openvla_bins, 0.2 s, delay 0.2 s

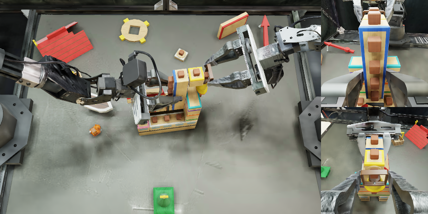R 111 -74 691, -86 30 42, -14 -92 37, 39. L 38 -38 749, 96 -2 28, 13 92 -37, 31. Camera 839, 0 -38 -92

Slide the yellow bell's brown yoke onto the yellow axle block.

126 128 128 128 128 128 0 128 128 128 128 128 128 0
